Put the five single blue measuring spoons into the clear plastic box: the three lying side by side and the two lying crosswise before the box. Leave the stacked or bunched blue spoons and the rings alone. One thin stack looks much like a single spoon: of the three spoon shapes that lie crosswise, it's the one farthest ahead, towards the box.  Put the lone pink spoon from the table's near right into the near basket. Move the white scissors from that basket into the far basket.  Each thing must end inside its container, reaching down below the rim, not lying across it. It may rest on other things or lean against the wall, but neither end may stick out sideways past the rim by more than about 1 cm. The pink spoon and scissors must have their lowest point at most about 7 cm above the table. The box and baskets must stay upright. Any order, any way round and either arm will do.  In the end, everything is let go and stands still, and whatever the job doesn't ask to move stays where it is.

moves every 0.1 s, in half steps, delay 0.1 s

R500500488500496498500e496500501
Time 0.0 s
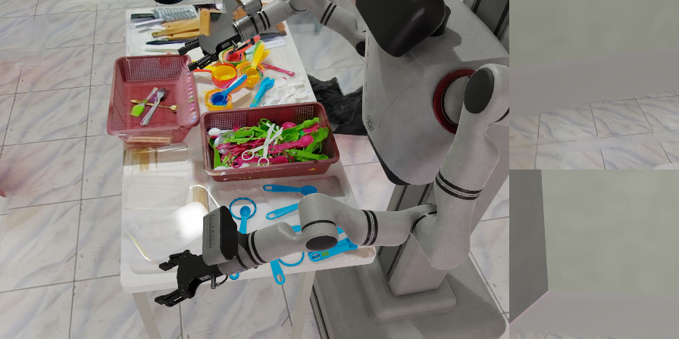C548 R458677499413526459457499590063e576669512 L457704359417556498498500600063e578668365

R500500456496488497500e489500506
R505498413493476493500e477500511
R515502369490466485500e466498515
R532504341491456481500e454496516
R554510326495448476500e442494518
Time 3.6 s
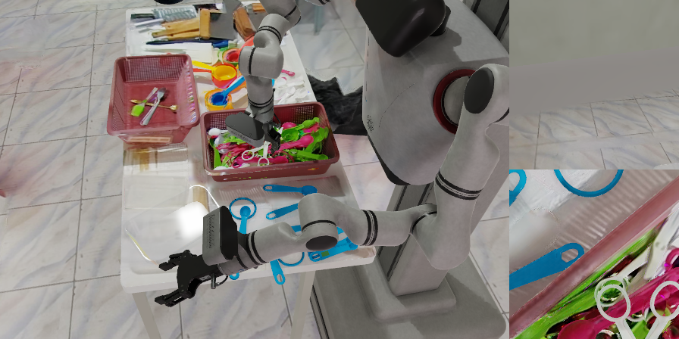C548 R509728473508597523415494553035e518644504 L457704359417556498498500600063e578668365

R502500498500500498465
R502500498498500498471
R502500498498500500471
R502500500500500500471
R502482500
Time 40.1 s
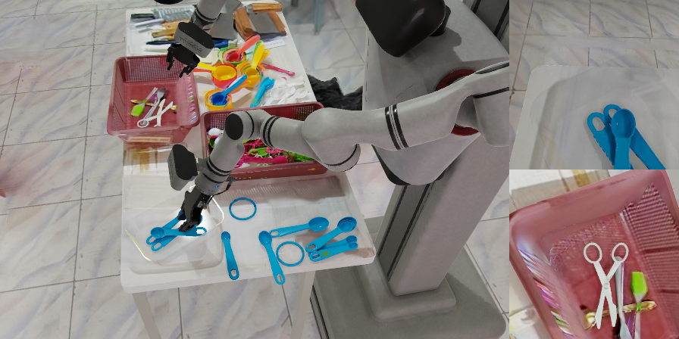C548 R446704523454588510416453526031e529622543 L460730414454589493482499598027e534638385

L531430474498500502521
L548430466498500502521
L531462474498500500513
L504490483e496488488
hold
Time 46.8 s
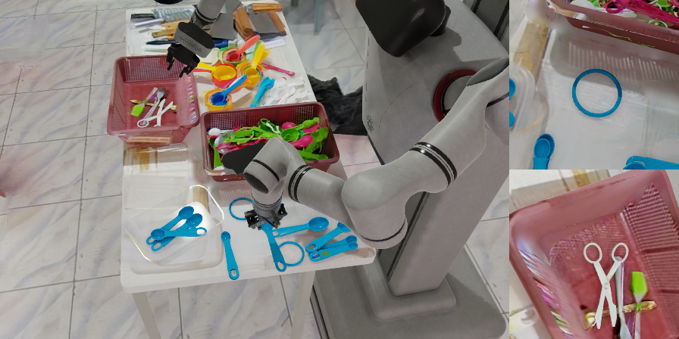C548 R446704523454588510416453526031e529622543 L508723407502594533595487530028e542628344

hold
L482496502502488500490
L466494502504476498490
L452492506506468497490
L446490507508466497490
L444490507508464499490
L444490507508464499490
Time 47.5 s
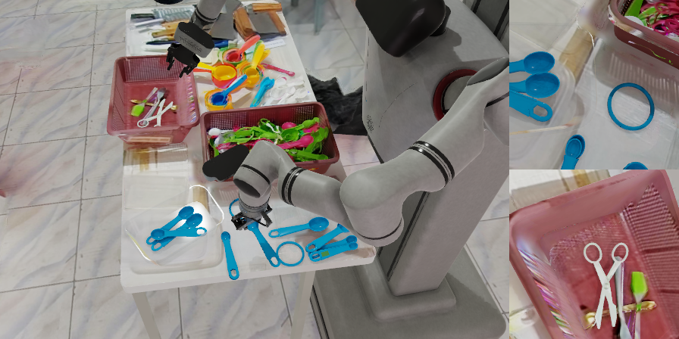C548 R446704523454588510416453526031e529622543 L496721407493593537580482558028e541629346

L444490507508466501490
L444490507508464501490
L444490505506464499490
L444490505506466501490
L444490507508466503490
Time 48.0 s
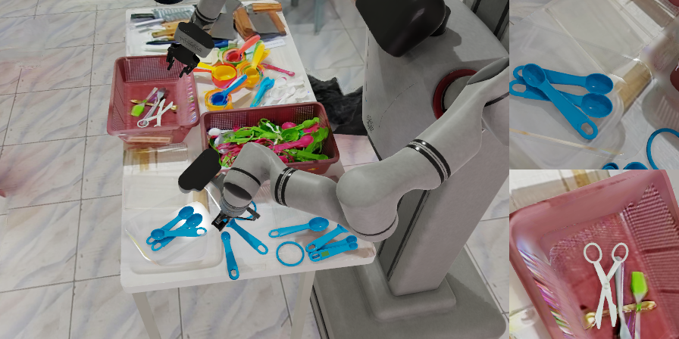C548 R446704523454588510416453526031e529622543 L483719408482590539559478578028e540629348

L444492505508464501490
L444490505506466501490
L444488507506466503490
L444490505507466505490
L444492503507466505490
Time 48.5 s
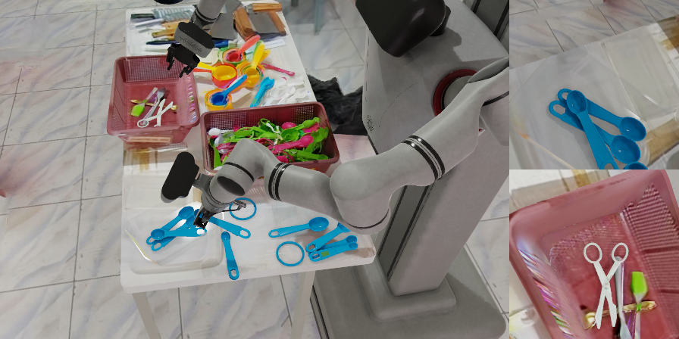C548 R446704523454588510416453526031e529622543 L469717408468587536530473591028e538629351

L446492503506466503490
L446492505504468503490
L446492507505466505490
L446490507505466505490
L446502505503468506490
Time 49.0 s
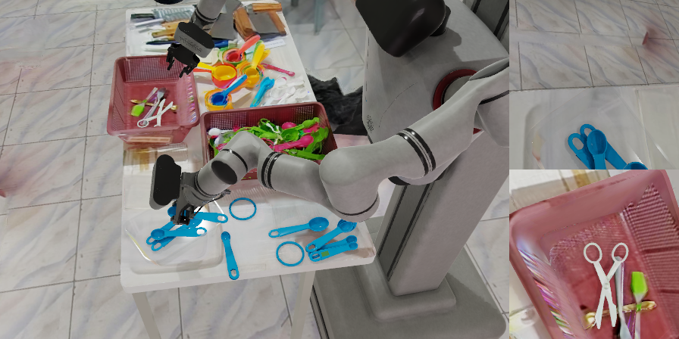C548 R446704523454588510416453526031e529622543 L453715408453584527495467594028e535631359

L446512505503468506490
L469540508502480504490
L483560508502492504490
L497552504
L501540506
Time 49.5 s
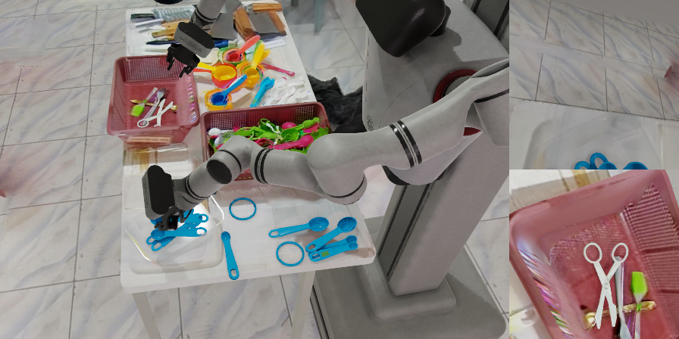C548 R446704523454588510416453526031e529622543 L447725408448583521484466593028e534635368

L499536506
L503524506502498498514
L501506508502498500513
L499496506500498502511
L500496502
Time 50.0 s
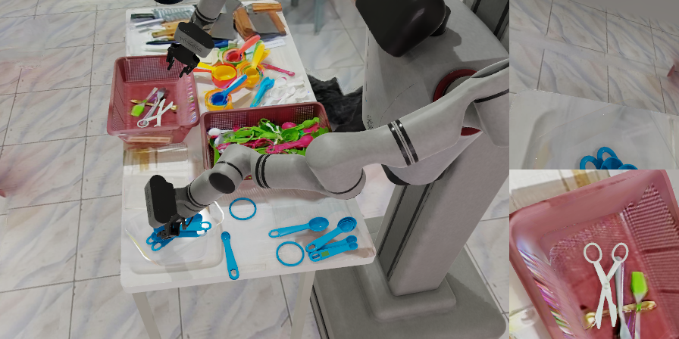C548 R446704523454588510416453526031e529622543 L447729410448583521482465592040e534636369

L508472499
L518448500
L533436494498504500491
L547436490498502500491
L529464490496500501494e501468462
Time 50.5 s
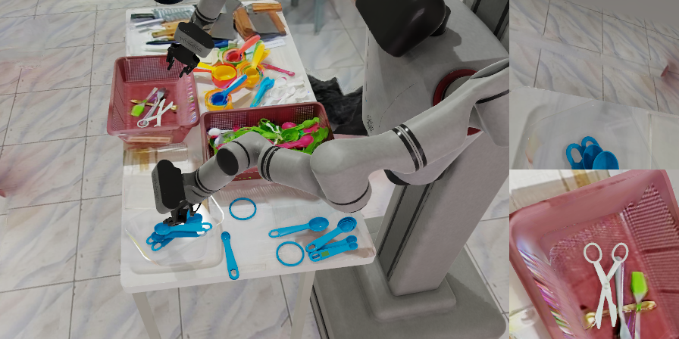C548 R446704523454588510416453526031e529622543 L454716411448583523482464592033e534632361

L505492489e497482490
L500498498
hold
hold
hold
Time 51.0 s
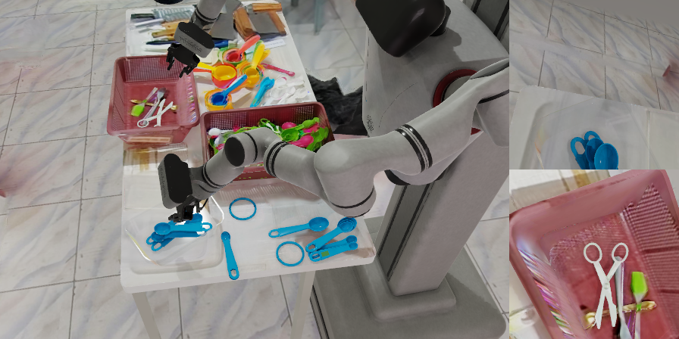C548 R446704523454588510416453526031e529622543 L455715410448583521482466592032e534629358

hold
L511504507502500498500e500500500
L548516526502502488500e500502502
L596528544501502474500e499504506
L642536556499502464500e499508508
L677532558497506458500e499508510
L697524541492508455500e499508510
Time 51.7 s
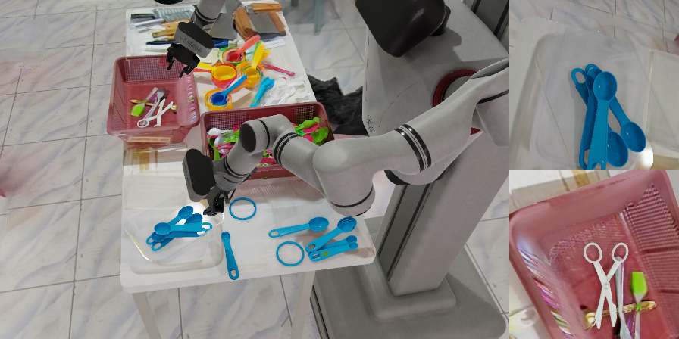C548 R446704523454588510416453526031e529622543 L489722421474594521476473593032e534629359

L702512518486508457500e500508512
L693500497481510462500e498508512
L673492478478514469500e498508512
L639486466479514477500e499506510
L600484465484510484500e499506508
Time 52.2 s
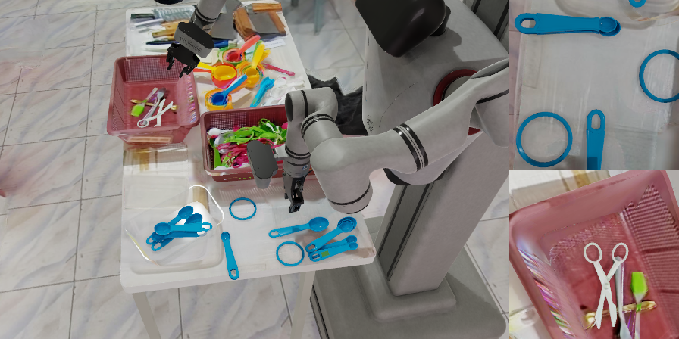C548 R446704523454588510416453526031e529622543 L532721418503600505479496598032e534631361

L557488476489506491500e501504504
L523496491496502497500e501502504
L506498501
hold
hold
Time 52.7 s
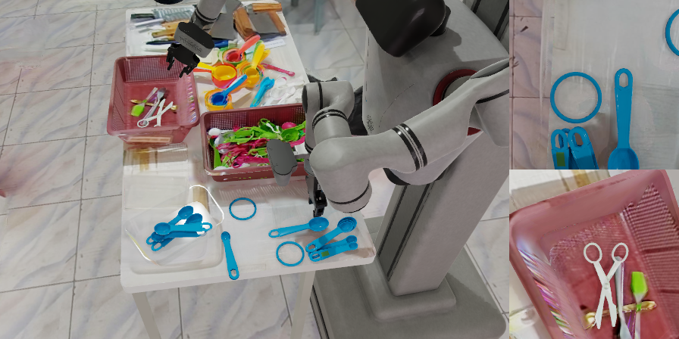C548 R446704523454588510416453526031e529622543 L537720415506600501481500598032e534632362

hold
L492528499499500506500
L480558499496500517500
L488544500498500512500
L490542501499502508500
L484556498499500510500
L492552499499500508500
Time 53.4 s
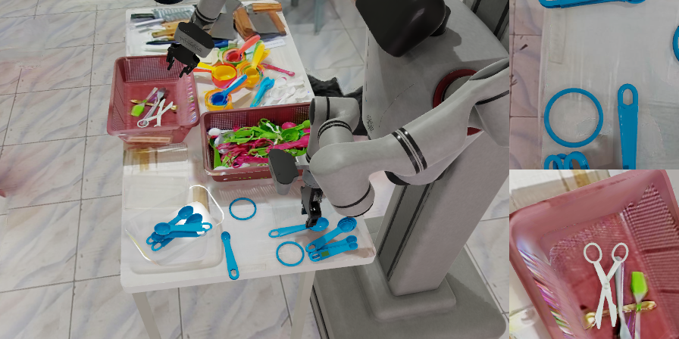C548 R446704523454588510416453526031e529622543 L532733414495600499481500598032e536637364

L496538502
L498526502
L498520502
L500510502500500500469
L500504502500500500469e508512499
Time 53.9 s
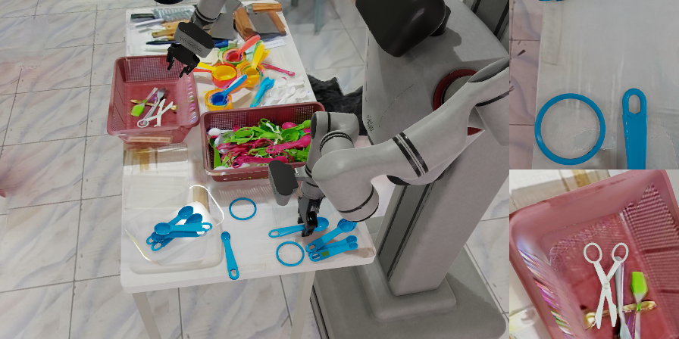C548 R446704523454588510416453526031e529622543 L532739415493600499481500598018e538641365

L500502500500500500482e508510497
L502502500500500500488
L502500500500500500488
L502500500500500500488
L500484500
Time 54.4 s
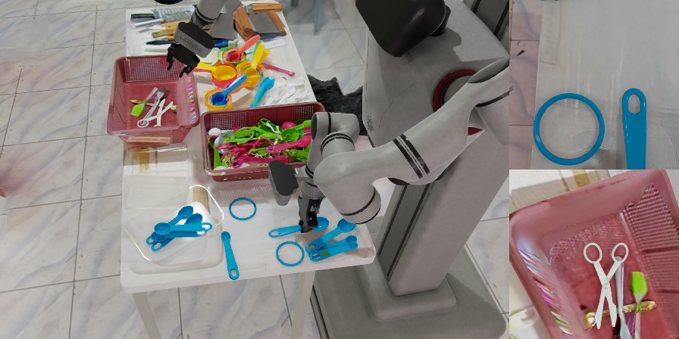C548 R446704523454588510416453526031e529622543 L532739415493600499482500598013e538641364

L500468498
L498446500
L498430498
L496456499
L496488497
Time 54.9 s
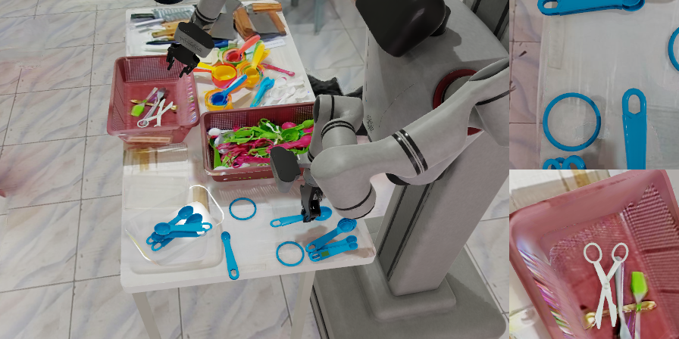C548 R446704523454588510416453526031e529622543 L532727415493600499482499598013e536637363

hold
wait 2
L470496502504494503490
L440492502509488505490
L449496498507490505490
L452496500509490505490
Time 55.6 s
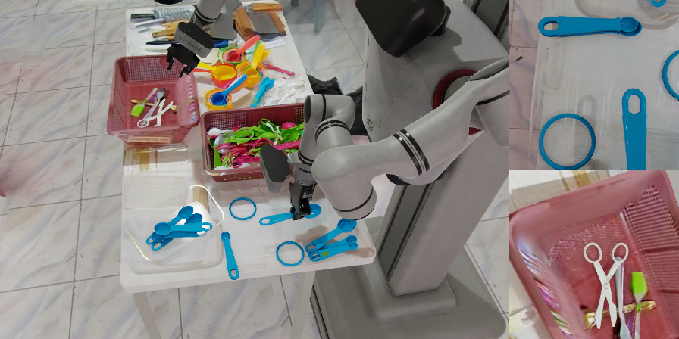C548 R446704523454588510416453526031e529622543 L523726415490599503476494597013e536635360

L438494502511486507490
L425492498511484509490
L458496501506492503490
L458496499506490503490
L442492503509488507490
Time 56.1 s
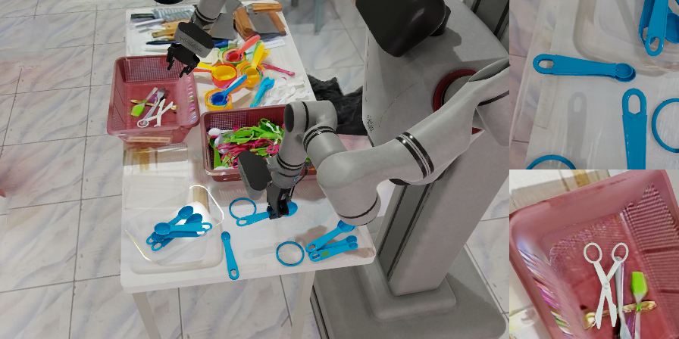C548 R446704523454588510416453526031e529622543 L510725415485598509468486594013e537634357

L427490499509484509490
L458496501507490505490
L458496501507492505490
L440494502509488507490
L425490500509484509490
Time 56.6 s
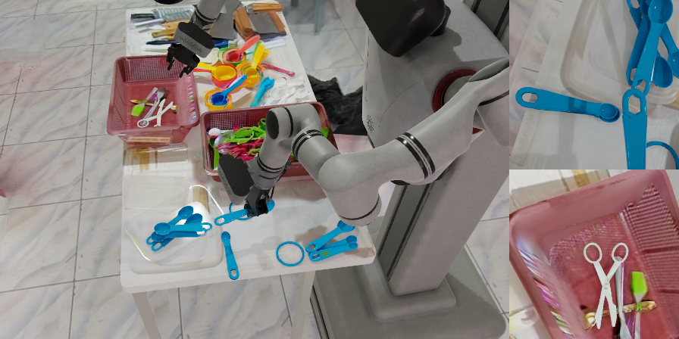C548 R446704523454588510416453526031e529622543 L493723415476596514458476588013e537634357

L458494501507492505490
L460496505507492505490
L440494504509486509490
L428490503509486511490
L458494503505492505490
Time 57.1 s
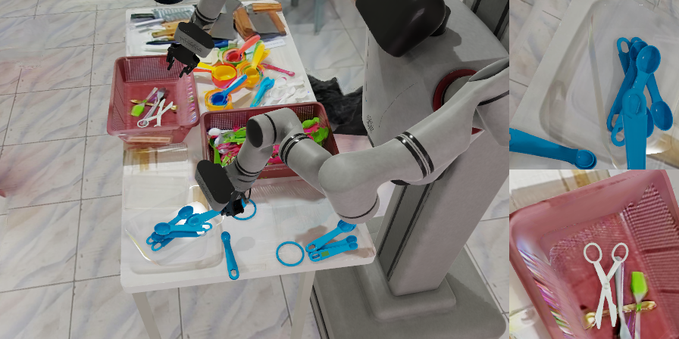C548 R446704523454588510416453526031e529622543 L479721415468593518452468581013e536634359

L458502505505492505490
L440508506507488507490
L430508505507486509490
L439524508507490507490
L444540507505494505490
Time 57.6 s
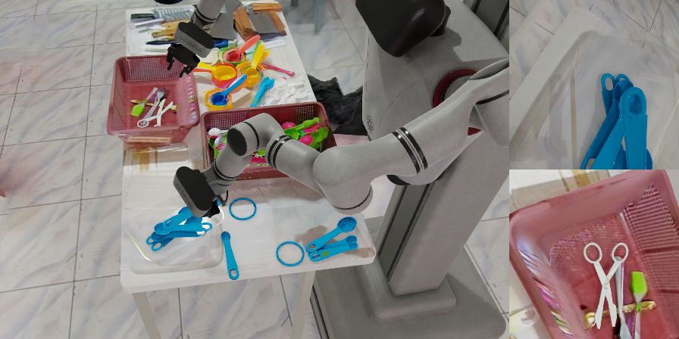C548 R446704523454588510416453526031e529622543 L463725415461590519446461575013e535636365

L465536507504496503490
L479528511
L485534506
L493520507502498500514
L499504508502498500513
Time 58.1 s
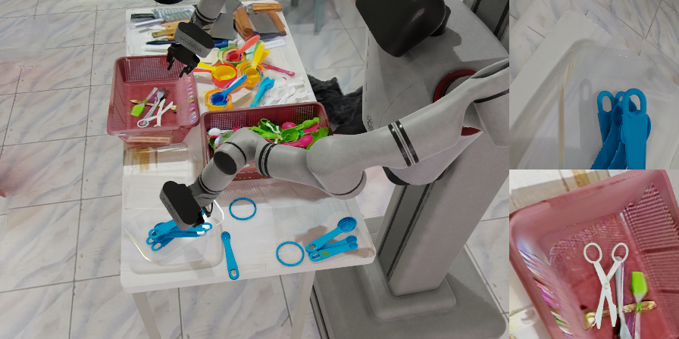C548 R446704523454588510416453526031e529622543 L458732415459589519446459573014e535639372

L499498504500500500510
L500498502
L506476501
L512456498
L522444485
